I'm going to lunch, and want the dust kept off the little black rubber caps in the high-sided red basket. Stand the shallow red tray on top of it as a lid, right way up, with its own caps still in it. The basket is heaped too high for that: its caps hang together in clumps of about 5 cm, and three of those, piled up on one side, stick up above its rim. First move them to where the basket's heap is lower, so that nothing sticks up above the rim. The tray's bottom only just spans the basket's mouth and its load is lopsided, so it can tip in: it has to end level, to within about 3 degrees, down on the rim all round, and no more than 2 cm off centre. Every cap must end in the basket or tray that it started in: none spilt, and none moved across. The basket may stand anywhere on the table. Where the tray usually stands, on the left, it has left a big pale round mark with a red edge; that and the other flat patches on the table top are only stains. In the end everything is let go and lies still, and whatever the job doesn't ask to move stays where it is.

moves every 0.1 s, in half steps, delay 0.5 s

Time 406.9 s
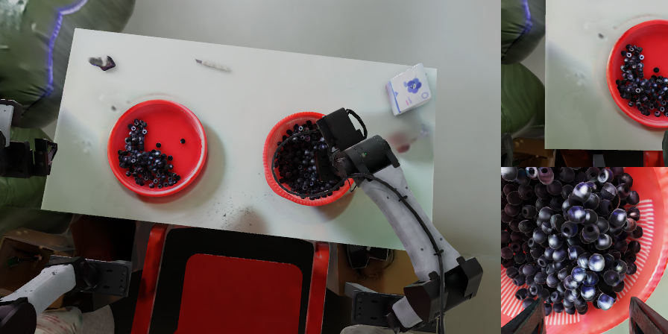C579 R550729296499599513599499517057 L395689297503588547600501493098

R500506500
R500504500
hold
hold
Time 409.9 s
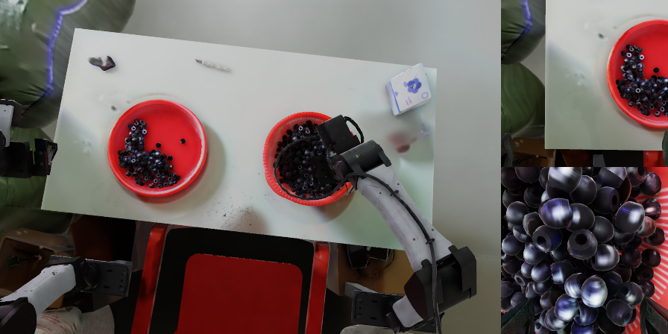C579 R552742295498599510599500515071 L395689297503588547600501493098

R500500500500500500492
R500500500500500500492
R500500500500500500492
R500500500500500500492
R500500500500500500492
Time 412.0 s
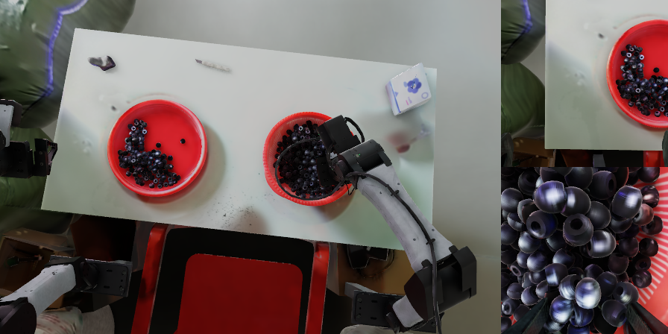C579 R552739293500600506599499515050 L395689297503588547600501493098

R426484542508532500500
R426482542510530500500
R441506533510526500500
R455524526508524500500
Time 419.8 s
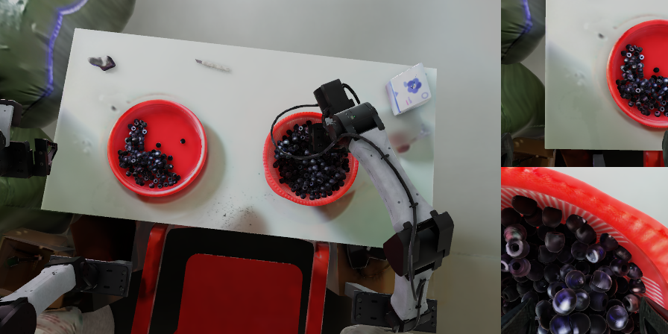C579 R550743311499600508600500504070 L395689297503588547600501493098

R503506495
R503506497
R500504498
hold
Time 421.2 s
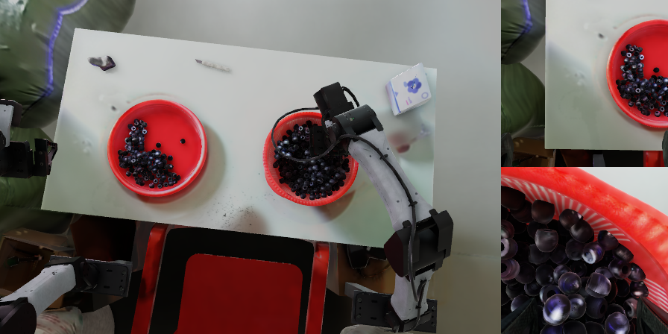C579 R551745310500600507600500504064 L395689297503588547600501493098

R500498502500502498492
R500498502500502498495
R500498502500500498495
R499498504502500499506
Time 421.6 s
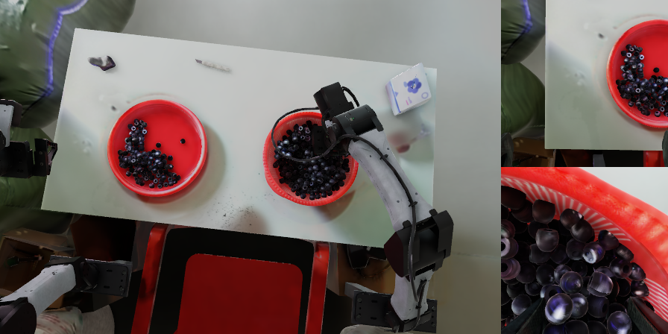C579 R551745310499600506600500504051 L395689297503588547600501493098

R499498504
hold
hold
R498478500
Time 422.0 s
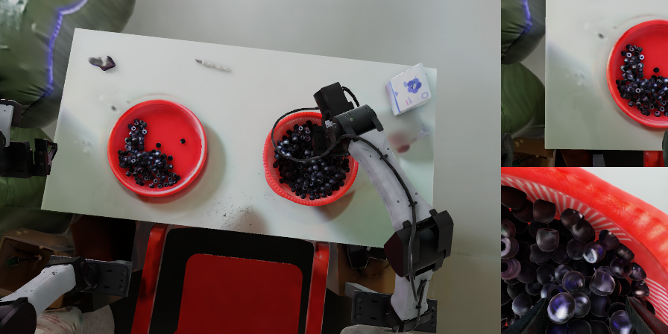C579 R551745310499600506600500504051 L395689297503588547600501493098

R498458500
R472456487503504503500
R447464473503506503500
R441476462501508502500
R434480458503510503500
R434484456503512505500
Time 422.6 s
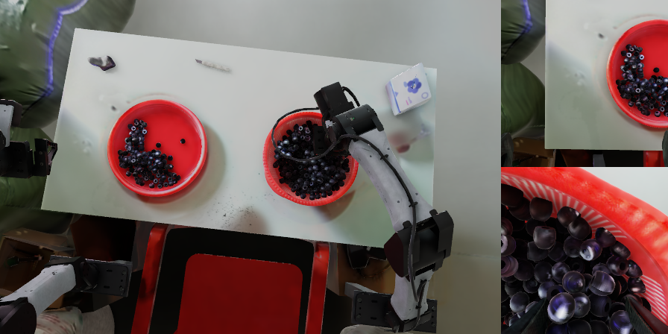C579 R552742310501600506600499504051 L395689297503588547600501493098

R439490453503514503500
R440504447500514502500
R449516445498514500500
R457524453496514499500
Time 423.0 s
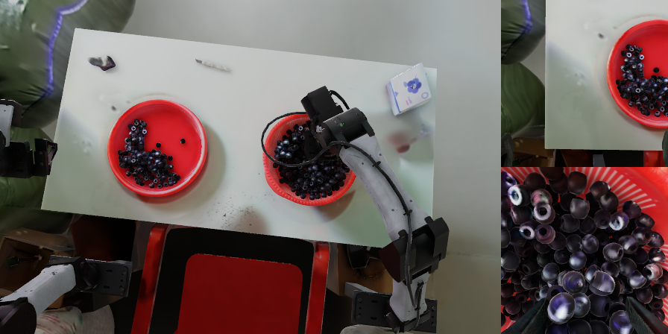C579 R543739305501600506600498504051 L395689297503588547600501493098

R469522464498512500500
R484530480498510500500
R498536489498508500500
R504536493498506500500
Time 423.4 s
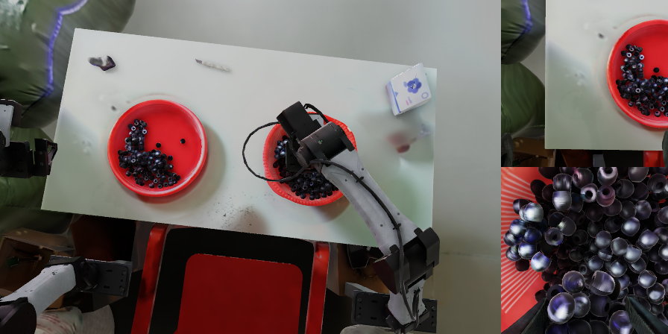C579 R532737297501600508600499500051 L395689297503588547600501493098

R506534491
R506528491
R504526491
R504524493
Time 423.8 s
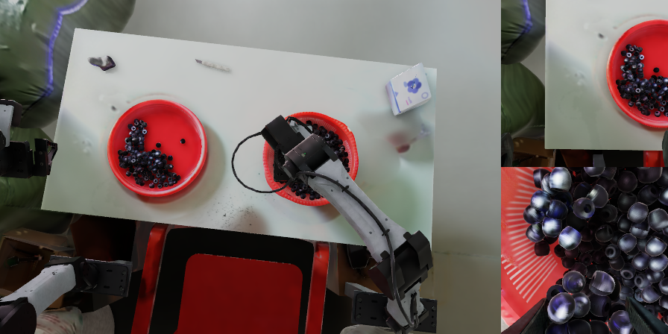C579 R528740294501600508600500497051 L395689297503588547600501493098

R504524493
R506522493
R506516493
R504512493
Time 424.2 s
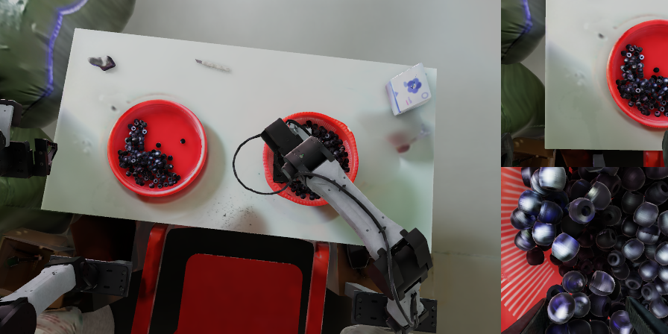C579 R528744294501600508600499496051 L395689297503588547600501493098

R504510493
R504510493
R504510493
R501508494
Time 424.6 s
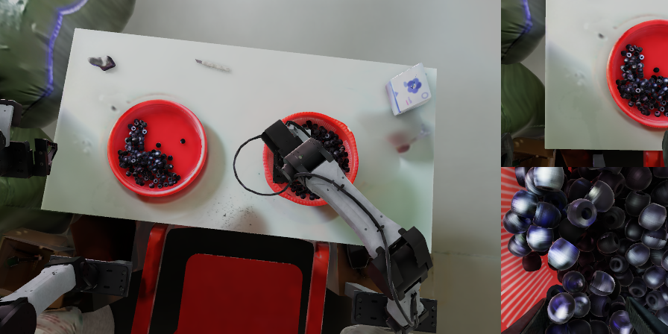C579 R528746294501600508600500496051 L395689297503588547600501493098

R501504496
hold
hold
hold
hold
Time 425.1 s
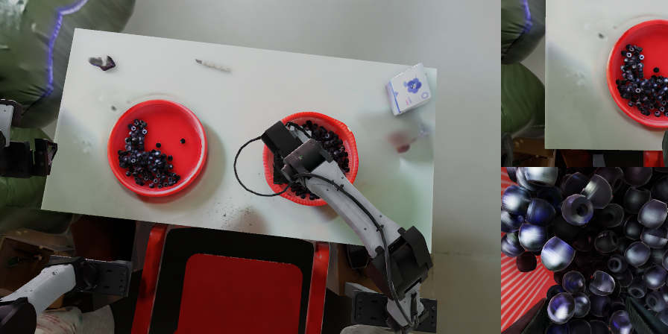C579 R529748293501600507600499495051 L395689297503588547600501493098

hold
hold
hold
R498500500500500500514 L505510497499496494460
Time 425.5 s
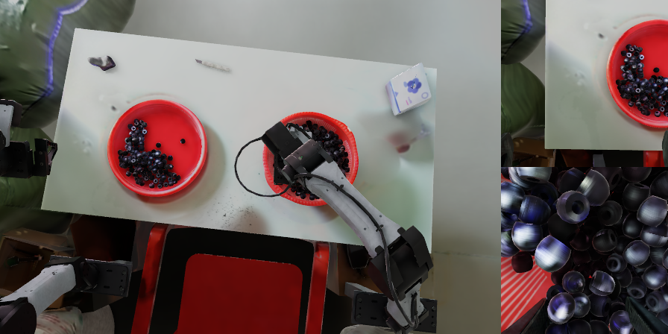C579 R529748293501600507600499495051 L395689297503588547600501493098

R498500500500500500511 L508522494499492487460
R500478500500500500505 L517540488495486476461
R500458500 L524550483496480466479
R499428506504500501500 L526550484496478464490
R494406515509500504500 L526546484496480464500
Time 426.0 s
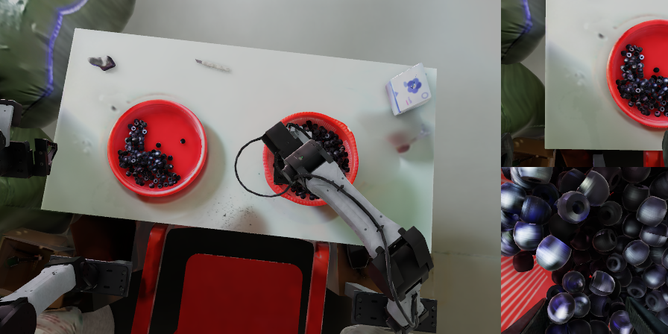C579 R529748293501600507600499495055 L395689297503588547600500493077

R496396516513500505500 L526542485496480464500
R518404521517496508500 L528546486495480462500
R538416523518492512500 L530550484495478460500
R538438521514490509500 L526540485496482466500
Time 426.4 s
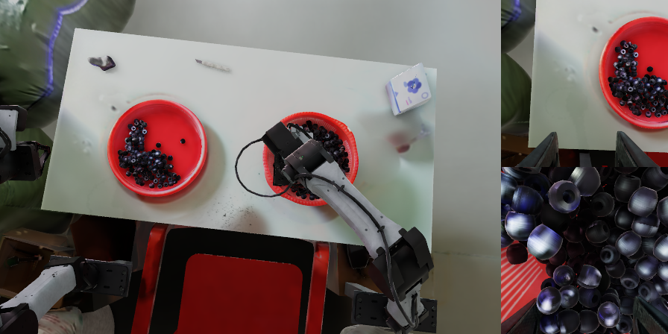C579 R530744291503600505600497495062 L397697295509589545599489501038

R559460520514484511500 L528538486496482466500
R566482517513476513500 L527540488496480464500
R565494511508476510500 L526538485495482468500
R568488510509474512500 L526536485495482468500
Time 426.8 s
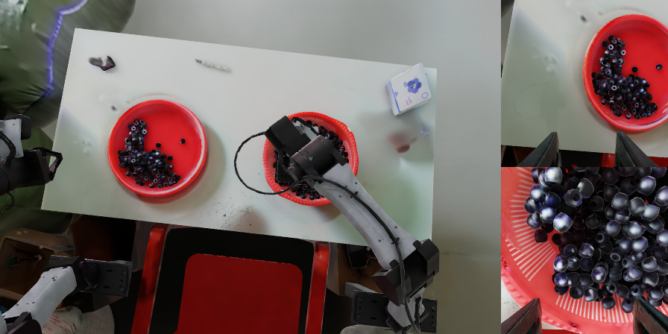C579 R531729293498599512600502495062 L400705293519588544596474512038

R565488511511470515500 L526536487495482468500
R570488510511470515500 L524540487494482466500
R569486512513468515500 L524540485494482466500
R567486511514466518500 L526540485496482464500
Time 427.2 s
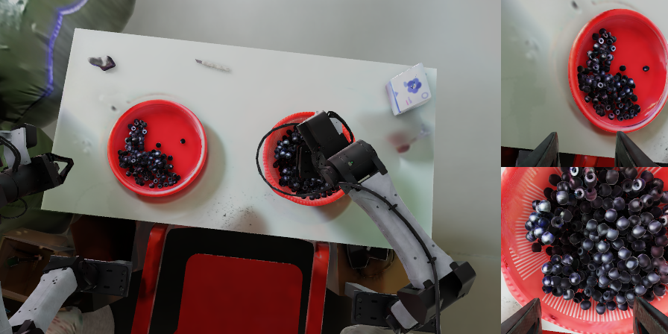C579 R542722297490597522599510500062 L403713290527586544589461521038

R563488513514466518500 L528538486496482466500
R563488513514466520500 L526536487494482466500
R561486512514464520500 L524534487494482464500
R559486512516464520500 L521532488494482464500
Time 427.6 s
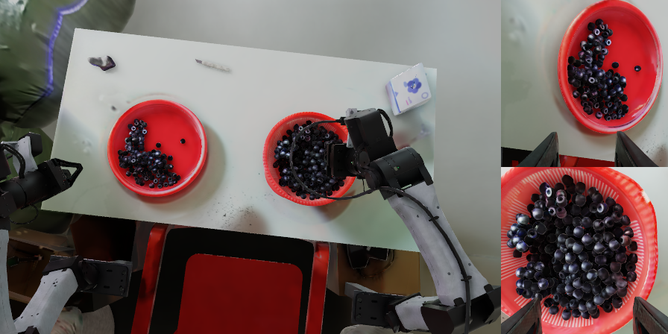C579 R555718300480593530598518510062 L405720289534582545581450530038

R556484513517464523500 L523528489494482464500
R556482513519464523500 L522526493494482464500
R554482515519464523500 L520524492494484466500
R551480518519464523500 L522542493494488474500
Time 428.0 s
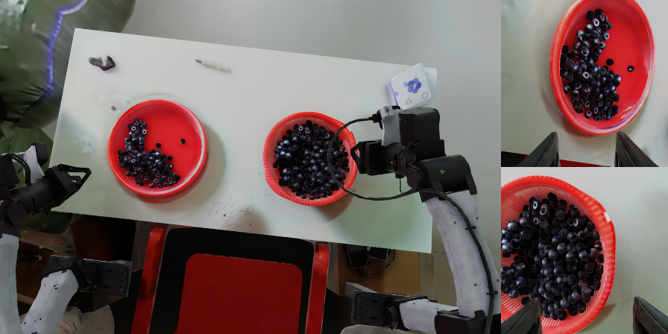C579 R569715303469588535595525520062 L408726287542578547570439538038

R549478526521464523500 L524558493496494481500
R545480529522468521500 L525566489495496487500
R537482527520470519500 L526558487494500488500
R517486523517476514500 L521534490496500491500
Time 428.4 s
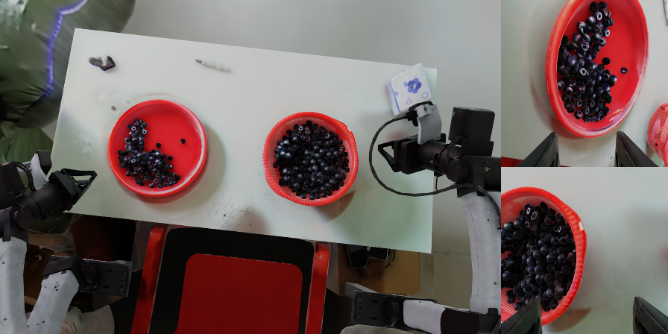C579 R582712304457582539589532532062 L410732286548572550556431546038

R515488524515480514500 L516530493496500493500
R516490520513484513500 L513530497497502495500
R522492521511486513500 L513534495495502495500
R520494521509488512500 L512530494495502495500
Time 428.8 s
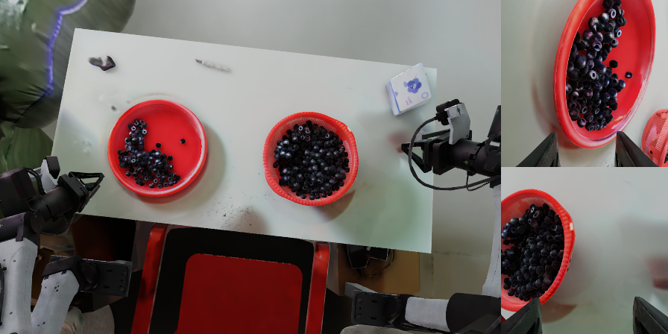C579 R592709305446575538582537543062 L412741286550569552551428548038

R516494520510488511500 L512528493495500497500
R514496520508490510500 L510526494
R514498518508490510500 L510526494
R516498518508490510500 L507526496
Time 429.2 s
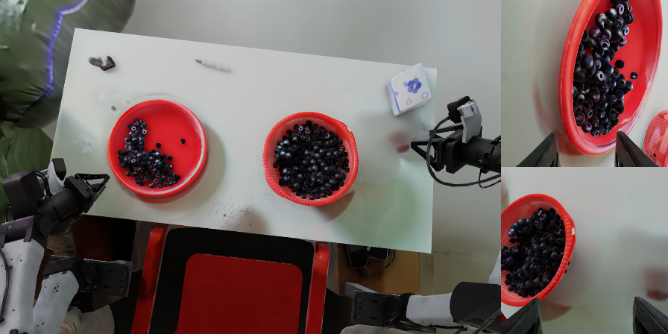C579 R595707307441571539578538550062 L413745287550568553550427546038

R514500518506492510500 L506524493
R510500519506494510500 L504518493
R506502518504494507500 L504514493
R505502515503496507500 L503512495
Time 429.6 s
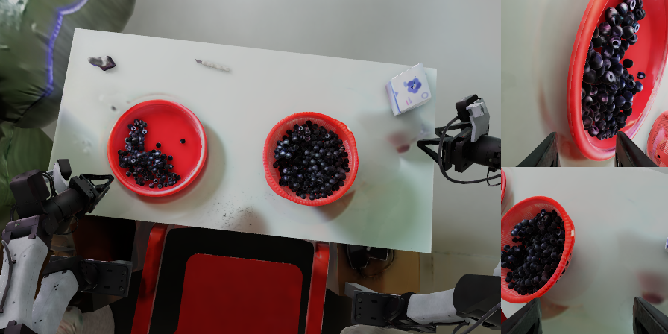C579 R597706307438568539575538554062 L414748287551568552549427547038

R505504515503496507500 L503512495
R503504513500498508500 L501510494
R503504513500498508500 L501510494
R504506511501498506500 L501508494
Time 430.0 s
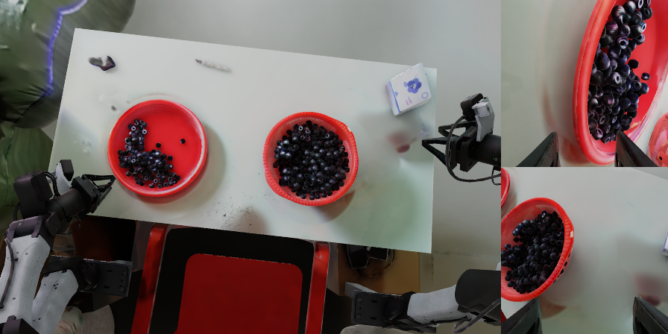C579 R599706308436567539574538556062 L414750287552568552549427548038

R503502507 L503506497
hold
hold
hold
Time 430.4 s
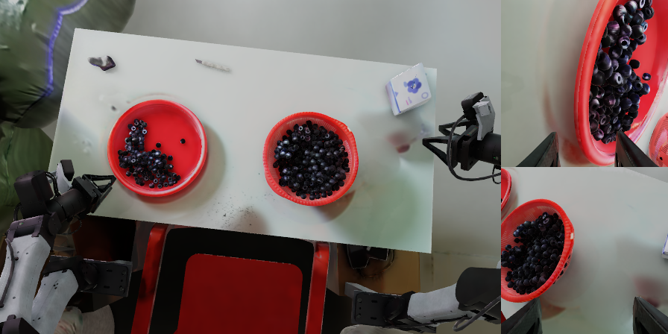C579 R599706309435565539573539557062 L415751286552569551549427548038

hold
hold
L510510511
L518518519
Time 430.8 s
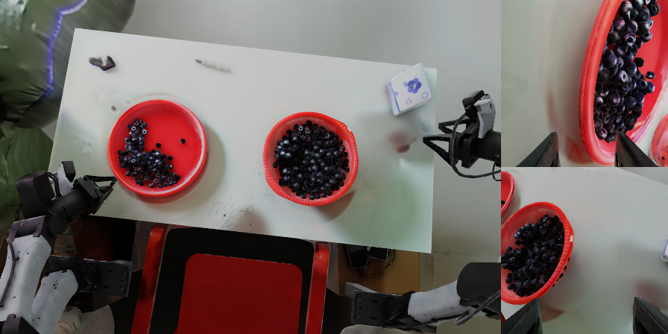C579 R599706310434564539572539558062 L415751286552569551549428549038

L517518514
L514522509492496498500
L512518511494496499500
L509514512
L508514508
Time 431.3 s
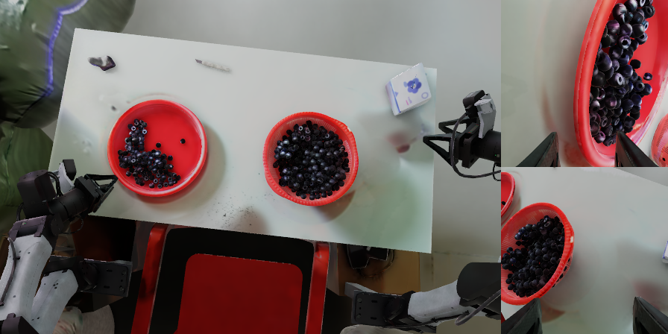C579 R599706310434564539572539558062 L416751288552567553550426545038

L508514508
L508512508
L506512508
L505510505
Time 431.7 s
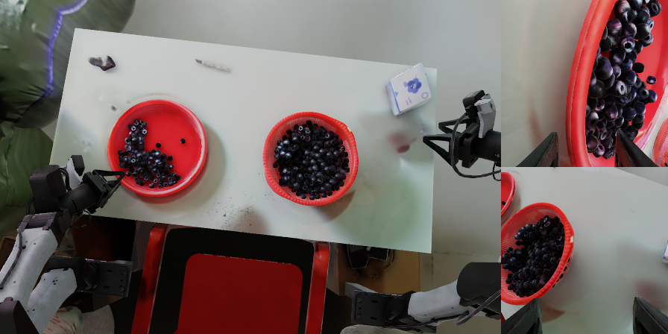C579 R599706310434564539572539558062 L419755290552568551549427547038

L501508502
L500504500
hold
hold
